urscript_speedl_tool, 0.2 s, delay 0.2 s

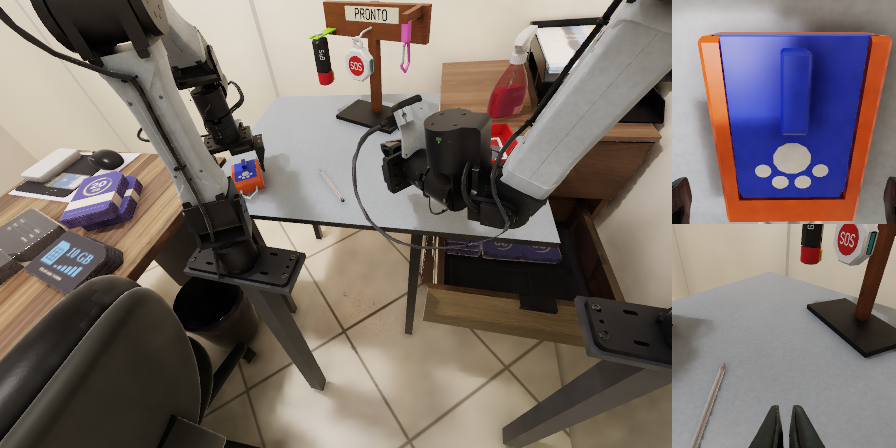R 50 321 474, -43 16 89, 90 -6 44, 7. L -278 403 570, 0 100 -1, 97 0 26, 93. Camera 438, -10 73 68, 99 14 0

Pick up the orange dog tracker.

speedl(in_tool([0.000, 0.000, 0.000, 0.00, 0.00, 0.00]), a=5) # right
rq_move(237) # right
speedl(in_tool([-0.002, 0.003, 0.030, 0.00, 0.00, 0.00]), a=5) # left
rq_move(17) # left
